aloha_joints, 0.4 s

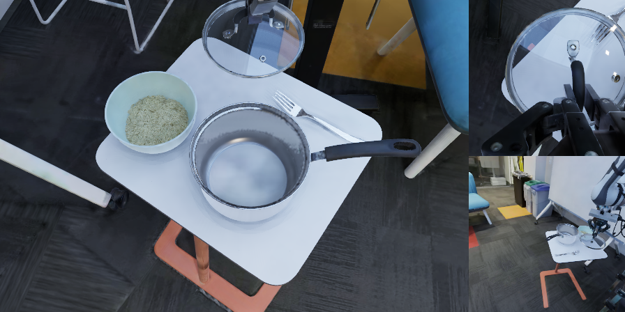R joints 11 29 -32 -135 32 154 32, 437 -213 176, -5 1 -100, 99 16 -5, 13. Camera 886 -256 571, -46 1 -89, 3 100 0
[0.188, 0.504, -0.561, -2.351, 0.553, 2.681, 0.556, 0.15]

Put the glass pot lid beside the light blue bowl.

[-0.030, 0.537, -0.411, -2.409, 0.722, 2.843, 0.291, 0.00]
